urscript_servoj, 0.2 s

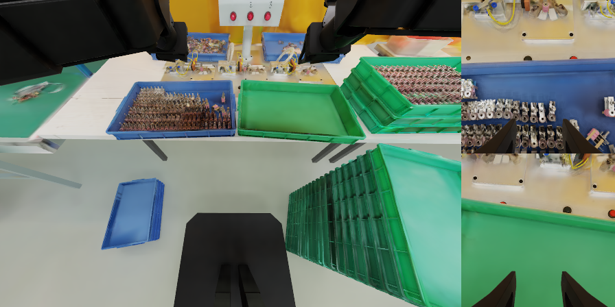R joints -103 42 104 -104 -110 -56 38, 663 -204 183, 61 5 -79, 7 -100 -1, 35. L joints 90 -38 -89 103 88 66 -53, 673 185 180, 64 0 -77, 0 -100 0, 35. Torso joints 120. Base. Camera 219 26 379, 50 0 -87, 0 -100 0
servoj([-1.7975, 0.7268, 1.8182, -1.8105, -1.9183, -0.9703, 0.6676]) # right
rq_move(165) # right
servoj([1.5746, -0.6569, -1.5560, 1.8027, 1.5395, 1.1492, -0.9184]) # left
rq_move(166) # left
set_torso([0.120])
set_base([0.000, 0.000, 0.0000])

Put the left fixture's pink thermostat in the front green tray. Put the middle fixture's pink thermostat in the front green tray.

set_base([0.010, -0.001, -0.0011])
